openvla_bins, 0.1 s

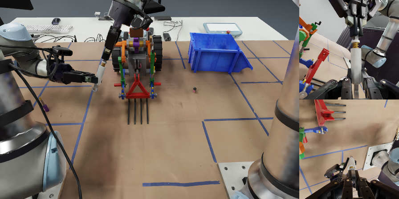R -144 -145 576, -41 87 28, 12 35 -93, 9. L -185 -69 603, 96 19 -21, -25 18 -95, 21. Camera 562, 1 -71 -70

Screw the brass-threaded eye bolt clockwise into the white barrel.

128 129 128 113 159 138 0 128 128 128 128 128 128 1
